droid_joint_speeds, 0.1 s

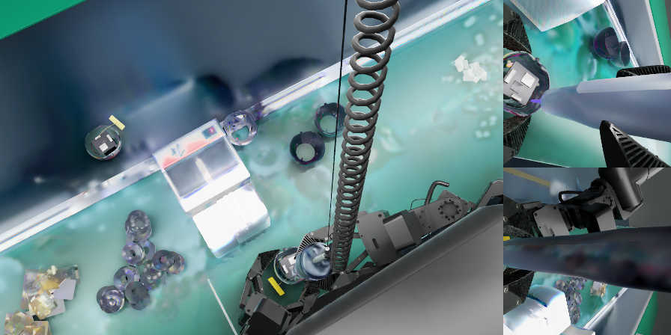R joints 40 -27 9 -115 10 -11 55, 141 -34 148, 11 89 -45, 99 -12 0, 37. L joints 26 27 -38 -91 -8 -9 -11, 158 -42 22, 42 -76 -49, -87 -49 0, 71. Camera 168 50 948, 20 -11 -97, -48 -88 0

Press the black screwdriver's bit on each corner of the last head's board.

[-0.04, 0.01, 0.01, 0.11, 0.01, -0.06, -0.01, 1.00, 0.01, 0.00, 0.00, 0.00, -0.01, -0.01, 0.01, 0.50]
